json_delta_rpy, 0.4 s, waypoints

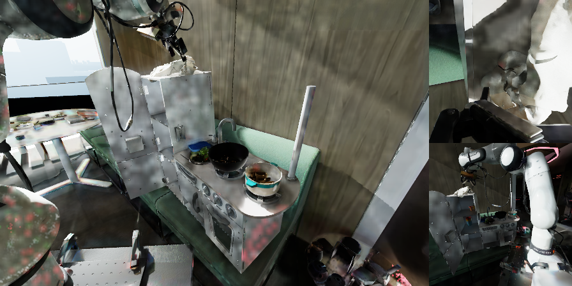R 758 -178 465, 52 -23 -82, 68 69 24, 89. Camera -157 -331 460, 90 -2 -44, -2 -100 0

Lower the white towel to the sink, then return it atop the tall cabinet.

{"arm": {"position": {"x": -18.7, "y": 8.2, "z": 29.8}, "rotation": {"roll": -0.1, "pitch": 0.0, "yaw": 0.1}}}
